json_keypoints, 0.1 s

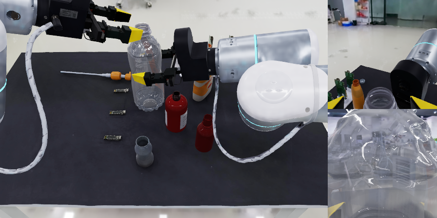R 617 57 286, 22 95 -22, 97 -22 -1, 72. L 608 73 405, 35 -84 -42, -92 -38 -1, 65. Camera 116 19 689, 67 -2 -75, -5 -100 -2
{"right": {"points": [590.5, -56.8, 311.8, 571.6, 67.8, 286.1, 661.7, 47.0, 285.4]}, "left": {"points": [565.8, 173.3, 455.2, 568.8, 56.9, 403.9, 647.1, 89.2, 405.2]}}

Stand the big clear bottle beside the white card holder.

{"right": {"points": [590.4, -56.7, 311.7, 591.5, 63.2, 285.8, 641.6, 51.7, 285.5]}, "left": {"points": [572.3, 151.4, 444.1, 574.3, 35.1, 392.8, 652.1, 66.3, 393.6]}}
